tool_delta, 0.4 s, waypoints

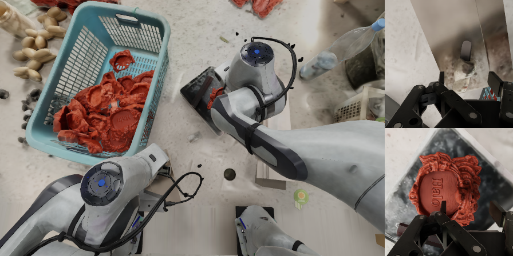R 132 641 210, 1 100 1, -17 1 -98, 68. L -156 601 -57, 1 100 -2, -100 1 5, 70. Camera 789, -2 99 16, 100 2 0

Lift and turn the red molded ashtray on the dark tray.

R504506431499499498501 L499505438499497502500
